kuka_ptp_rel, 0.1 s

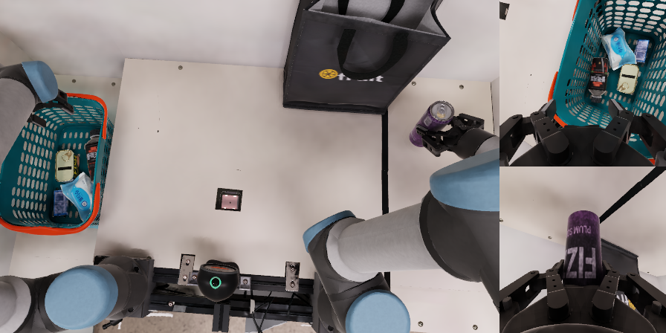R joints -243 -79 137 -141 -43 79, 447 -464 151, 61 41 -67, -57 82 -1, 53. L joints -163 -77 116 -116 -107 179, 407 475 126, -12 -34 -93, -35 89 -28, 80. Camera 112 -39 1019, 22 2 -98, 7 -100 0

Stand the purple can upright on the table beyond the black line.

R: PTP_REL {A1 -1.09, A2 3.32, A3 -0.86, A4 -6.21, A5 1.42, A6 5.04}
R: GRIP(13.5)
L: PTP_REL {A1 -0.24, A2 1.83, A3 1.34, A4 -3.31, A5 0.08, A6 0.07}
L: GRIP(80.2)
